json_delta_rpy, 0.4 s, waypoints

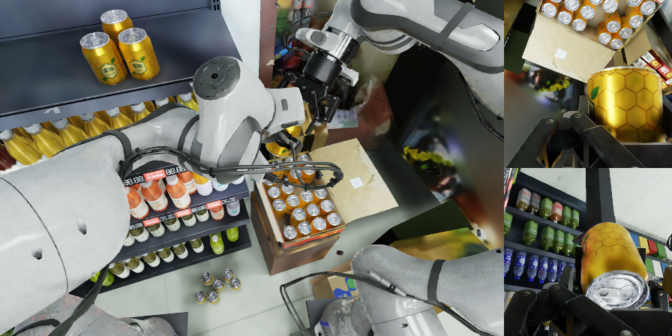R 414 -136 -78, -47 49 -73, -73 -68 2, 89. L 399 -116 -115, 35 -39 -85, 74 67 0, 66. Camera -21 -4 410, 55 -5 -84, -8 -100 0

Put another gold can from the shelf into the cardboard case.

{"right": {"position": {"x": -0.6, "y": 5.3, "z": 2.4}, "rotation": {"roll": 0.7, "pitch": -0.7, "yaw": -0.7}, "grip": 0.55}, "left": {"position": {"x": -0.1, "y": -0.1, "z": 0.0}, "grip": 0.29}}
